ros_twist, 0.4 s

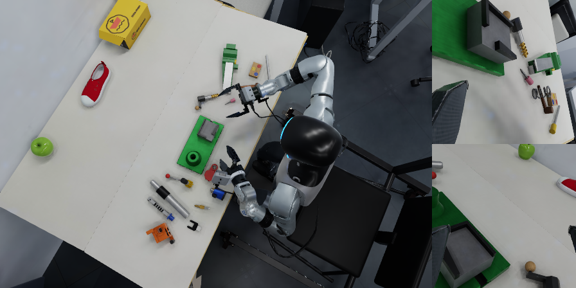R 311 -87 155, 66 74 -14, 75 -62 25, 79. L 227 68 110, 77 -56 -31, -3 -51 86, 80. Camera 156 274 1159, 11 -21 -97, -88 -47 0

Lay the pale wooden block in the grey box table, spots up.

right_twist: {linear: {x: -0.010, y: -0.061, z: -0.001}, angular: {x: 0.42, y: 0.00, z: -0.56}}
right_gripper: {position: 0.080}
left_twist: {linear: {x: 0.000, y: 0.000, z: 0.000}, angular: {x: 0.00, y: 0.00, z: 0.00}}
left_gripper: {position: 0.080}
